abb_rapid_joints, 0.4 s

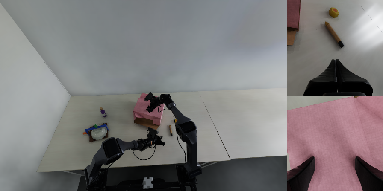R joints 19 123 -106 24 55 -49, 483 -80 157, 28 41 -87, 82 -57 0, 69. L joints -65 120 -59 -6 -21 -29, 243 -156 66, 39 -72 -57, -58 -68 45, 0. Camera -76 10 987, 64 -4 -77, -4 -100 2
T_ROB_R: MoveAbsJ [19.4,122.9,-105.6,23.9,55.2,-49.0], vmax, fine, tool0;
T_ROB_R: g_MoveTo 69.1;
T_ROB_L: MoveAbsJ [-64.5,119.7,-58.9,-5.8,-21.4,-29.1], vmax, fine, tool0;
T_ROB_L: g_MoveTo 0.0;

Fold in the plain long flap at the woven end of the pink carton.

T_ROB_R: MoveAbsJ [19.2,124.7,-104.0,23.5,56.6,-49.5], vmax, fine, tool0;
T_ROB_R: g_MoveTo 69.8;
T_ROB_L: MoveAbsJ [-65.7,121.1,-54.6,-32.4,-33.7,-4.0], vmax, fine, tool0;
